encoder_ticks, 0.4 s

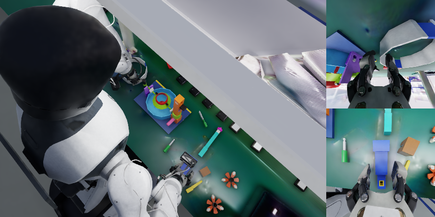R joints 12 38 -66 -140 -44 22 18, 189 -325 50, 59 7 -80, 12 -99 1, 63. L joints -33 -80 78 -114 120 -11 -9, 354 193 43, 24 -11 -96, 40 92 0, 27. Camera 54 -318 1131, 24 25 -94, 71 -70 0
2183,2482,1293,459,1543,2300,2256,63,1675,1140,2937,752,3410,1922,1942,27

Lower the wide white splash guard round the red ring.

2183,2482,1293,459,1543,2300,2256,64,1675,1140,2937,756,3410,1925,1950,0
